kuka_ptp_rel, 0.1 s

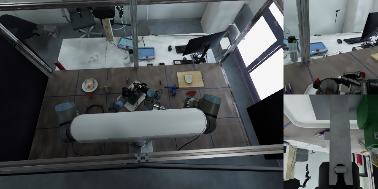R joints 30 -45 85 -202 282 24, 604 -2 182, 64 72 -27, -75 66 -1, 61. L joints -22 -119 -109 -131 -60 -46, 502 46 302, 77 -43 -46, -44 -89 10, 41. Camera -192 -6 1651, 42 -3 -91, -7 -100 0

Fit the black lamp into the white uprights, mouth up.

R: GRIP(21.4)
L: GRIP(40.2)
